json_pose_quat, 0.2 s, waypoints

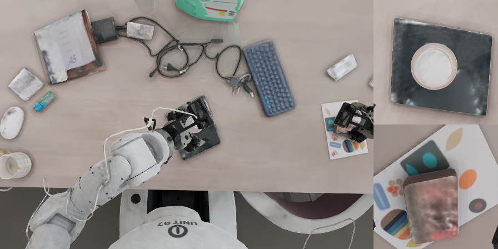R 341 -557 100, 19 17 -97, 90 -42 10, 97. L 330 -54 201, 35 -61 -71, -86 -50 0, 101. Camera 301 1 951, 3 -3 -100, 0 -100 3
{"right": {"position": [0.341, -0.557, 0.100], "rotation": [0.021, -0.833, -0.538, -0.128], "gripper": 0.097}, "left": {"position": [0.330, -0.054, 0.201], "rotation": [0.193, 0.801, -0.460, 0.331], "gripper": 0.101}}

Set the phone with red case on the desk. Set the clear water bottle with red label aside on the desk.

{"right": {"position": [0.331, -0.582, 0.081], "rotation": [0.008, -0.829, -0.547, -0.118], "gripper": 0.096}, "left": {"position": [0.331, -0.052, 0.180], "rotation": [0.189, 0.801, -0.462, 0.330], "gripper": 0.100}}
